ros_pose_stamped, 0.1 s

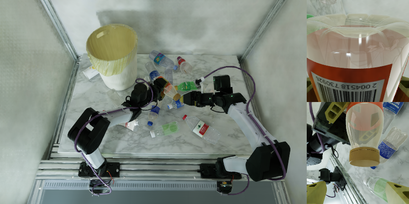R 286 -107 225, 19 87 -46, 37 -49 -79, 65. L 384 -23 196, 63 -76 -14, 17 -4 98, 55. Camera -119 47 953, 48 -1 -88, 1 -100 1
right_pose: {position: {x: 0.2856, y: -0.1066, z: 0.2245}, orientation: {x: -0.846, y: -0.115, z: -0.178, w: 0.489}}
right_gripper: {position: 0.0652}
left_pose: {position: {x: 0.3838, y: -0.0230, z: 0.1956}, orientation: {x: 0.697, y: 0.294, z: 0.190, w: 0.626}}
left_gripper: {position: 0.0552}

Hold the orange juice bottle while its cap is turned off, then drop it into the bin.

right_pose: {position: {x: 0.2990, y: -0.1134, z: 0.2348}, orientation: {x: -0.830, y: -0.105, z: -0.338, w: 0.431}}
right_gripper: {position: 0.0653}
left_pose: {position: {x: 0.3828, y: -0.0087, z: 0.1862}, orientation: {x: 0.610, y: 0.429, z: 0.185, w: 0.640}}
left_gripper: {position: 0.0150}
